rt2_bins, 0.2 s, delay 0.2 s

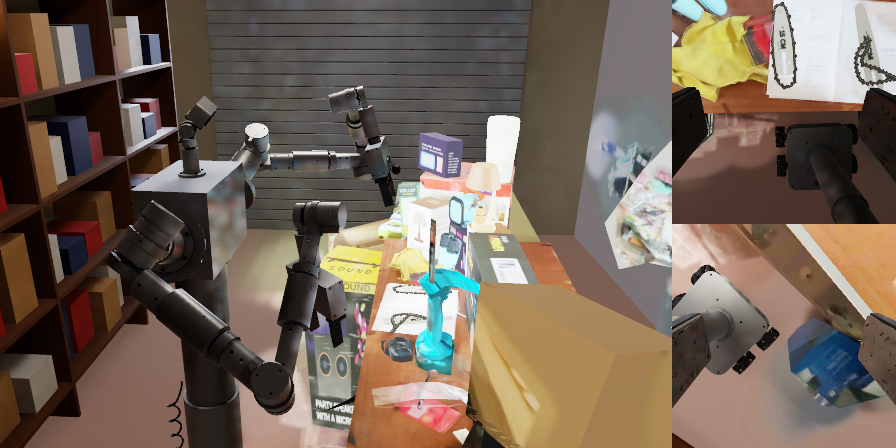R 385 -202 110, 14 14 -98, 71 -70 0, 78. L 506 255 292, 28 -1 -96, -4 -100 0, 78. Base. Head 12 42. Camera 550 -1320 781, -12 93 -34, 99 12 0

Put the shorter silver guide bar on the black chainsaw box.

0 128 128 128 128 128 128 3 128 128 128 128 128 128 0 135 125 128 128 128
